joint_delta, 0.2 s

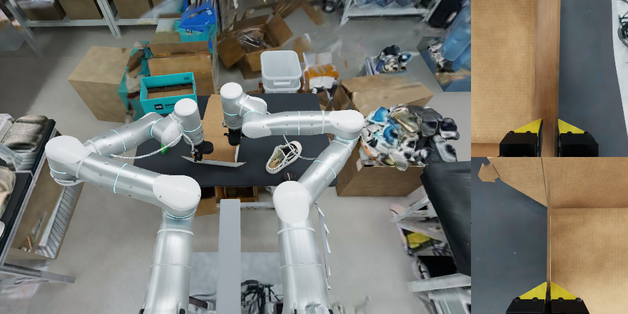R joints -13 44 3 125 -88 7 0, 706 0 92, -1 -4 -100, 14 99 -4, 2. L joints 107 79 12 120 83 22 -31, 611 209 84, -1 0 -100, -99 13 1, 13. Camera -117 -18 1266, 53 2 -85, 0 -100 -2

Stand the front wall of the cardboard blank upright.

R500500500500500500500498 L501494495493497498501499
